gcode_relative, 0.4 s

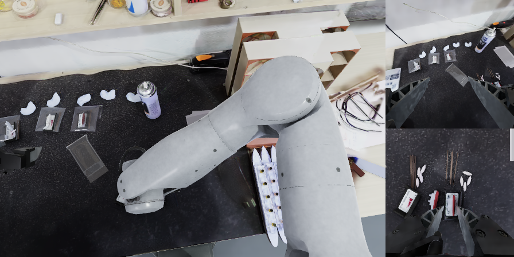R 261 39 19, 14 0 -99, -2 -100 0, 26. L 353 305 236, 54 -12 -83, -26 -96 -3, 83. Camera 97 -43 769, 42 -6 -90, -15 -99 0

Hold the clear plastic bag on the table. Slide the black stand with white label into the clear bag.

T1 G91 G1 X16.5 Y18.6 Z31.5 A2.2 B-3.0 C9.1 S27.1
T2 G91 G1 X0.0 Y0.0 Z0.0 A0.0 B0.0 C0.0 S82.6
